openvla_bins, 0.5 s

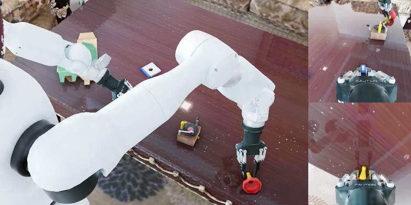R 308 233 1155, 5 91 41, 99 -9 7, 33. L -48 11 1344, 75 57 34, -29 74 -60, 13. Camera 1064, 0 -63 -78

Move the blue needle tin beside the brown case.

128 115 121 128 128 128 82 155 154 95 128 120 119 17
